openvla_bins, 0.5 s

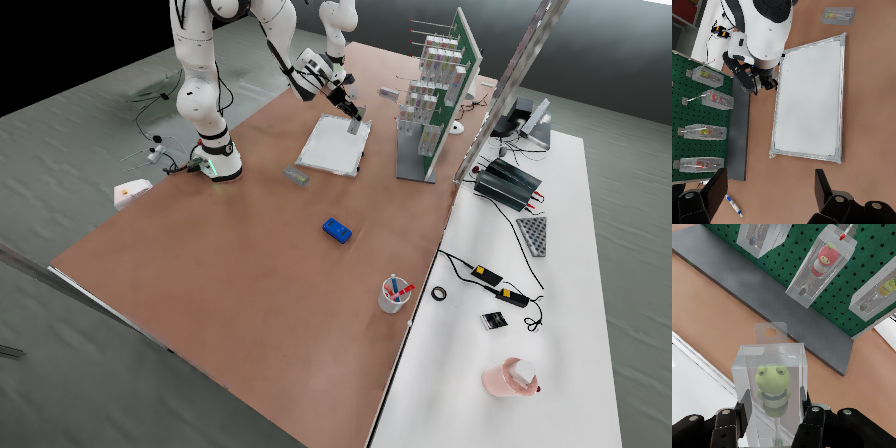R 98 -495 1249, 69 52 51, 33 40 -86, 46. L -158 -952 1180, 42 84 35, -84 21 50, 75. Camera 876, 6 -60 -80

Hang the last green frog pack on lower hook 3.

163 110 117 175 175 150 14 128 128 128 128 128 128 216
